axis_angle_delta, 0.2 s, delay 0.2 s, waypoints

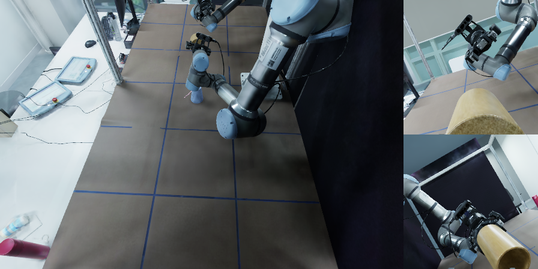R 396 -246 346, 2 100 0, 86 -1 -50, 62. L 432 -16 296, 11 -95 -28, -95 -1 -32, 83. Camera 372 1118 1010, 2 -57 -82, -100 -3 1

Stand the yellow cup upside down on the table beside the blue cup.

right position: -0.1 -8.8 0.0; rotation: -0.51 -0.83 -0.21 0.3; gripper: 8.8
left position: 0.0 1.0 -6.0; rotation: 0.83 0.42 0.37 35.7; gripper: 4.3
